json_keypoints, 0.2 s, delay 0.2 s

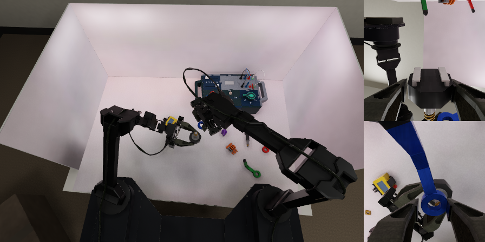R 288 -28 232, 3 4 -100, -85 -53 -5, 33. L 264 -2 141, -28 -96 -1, 96 -28 -1, 51. Camera -13 37 922, 42 2 -91, 4 -100 -1
{"right": {"points": [283.7, -33.3, 351.5, 310.2, -14.0, 233.0, 265.1, -42.2, 230.3]}, "left": {"points": [297.5, 112.8, 142.1, 297.8, -12.4, 140.9, 229.4, 7.7, 141.6]}}

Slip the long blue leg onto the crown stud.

{"right": {"points": [267.6, -8.1, 339.3, 284.7, 3.8, 219.3, 248.1, -15.9, 219.4]}, "left": {"points": [297.5, 112.9, 142.1, 292.7, -10.8, 141.1, 235.0, 6.1, 141.6]}}
